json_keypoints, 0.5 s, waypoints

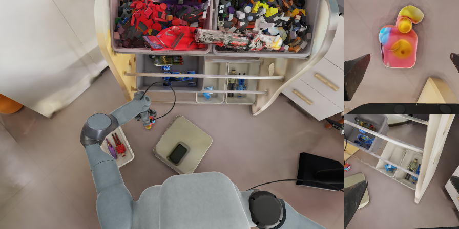R 295 -578 689, 72 37 -59, 47 -88 1, 101. L 505 182 80, -1 1 -100, -16 99 1, 97. Camera 102 48 1452, 29 -3 -96, -9 -100 0
{"right": {"points": [208.8, -623.3, 759.4, 266.6, -524.7, 688.5, 323.4, -632.0, 689.6]}, "left": {"points": [506.5, 180.3, 199.5, 495.6, 239.1, 80.2, 514.8, 124.0, 78.8]}}

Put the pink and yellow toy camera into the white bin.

{"left": {"points": [512.3, 172.4, 191.4, 502.8, 230.7, 71.6, 521.2, 114.7, 71.2]}}
